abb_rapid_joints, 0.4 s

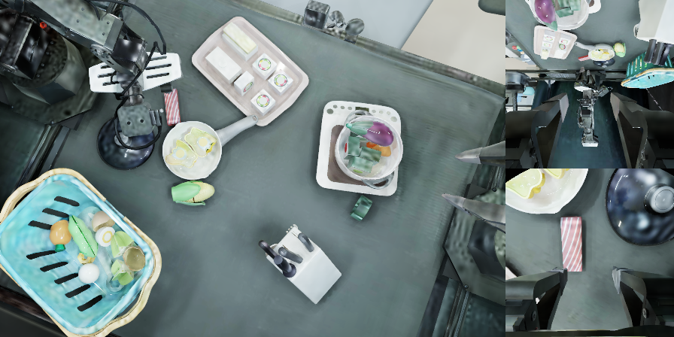R joints 5 -17 51 1 54 65, -27 -251 66, 0 1 -100, 50 -86 -1, 46. L joints -11 -61 47 12 50 -14, -5 242 287, 0 -82 -57, 100 0 -1, 46. Camera 153 38 757, -16 -8 -98, -37 93 -1
T_ROB_R: MoveAbsJ [4.7,-17.2,51.2,0.7,54.4,65.3], vmax, fine, tool0;
T_ROB_R: g_MoveTo 45.7;
T_ROB_L: MoveAbsJ [-10.5,-61.3,46.8,11.6,50.3,-14.1], vmax, fine, tool0;
T_ROB_L: g_MoveTo 46.1;

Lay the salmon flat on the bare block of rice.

T_ROB_R: MoveAbsJ [4.3,-16.3,51.4,0.6,54.3,65.5], vmax, fine, tool0;
T_ROB_R: g_MoveTo 46.6;
T_ROB_L: MoveAbsJ [-10.6,-59.0,47.5,11.7,50.1,-13.9], vmax, fine, tool0;
T_ROB_L: g_MoveTo 46.4;
